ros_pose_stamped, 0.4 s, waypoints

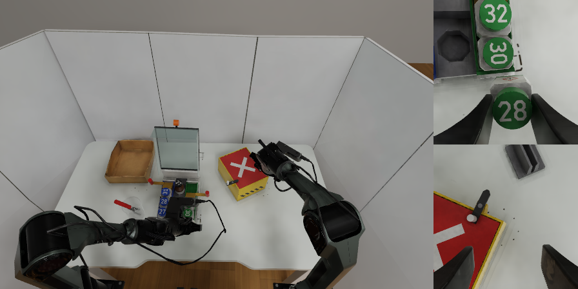R 395 -259 196, 37 -24 -90, -62 -78 -5, 59. L 223 57 102, 43 -24 -87, -16 -97 19, 33. Camera -103 -45 923, 65 -1 -76, 1 -100 2
right_pose: {position: {x: 0.3953, y: -0.2587, z: 0.1957}, orientation: {x: 0.918, y: -0.327, z: 0.220, w: 0.051}}
right_gripper: {position: 0.0588}
left_pose: {position: {x: 0.2230, y: 0.0567, z: 0.1021}, orientation: {x: 0.965, y: -0.054, z: 0.231, w: 0.113}}
left_gripper: {position: 0.0327}

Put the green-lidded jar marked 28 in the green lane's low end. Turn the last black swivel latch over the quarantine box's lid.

right_pose: {position: {x: 0.3953, y: -0.2586, z: 0.1957}, orientation: {x: 0.918, y: -0.327, z: 0.219, w: 0.050}}
right_gripper: {position: 0.0595}
left_pose: {position: {x: 0.2248, y: 0.0601, z: 0.0937}, orientation: {x: 0.966, y: -0.054, z: 0.229, w: 0.107}}
left_gripper: {position: 0.0000}
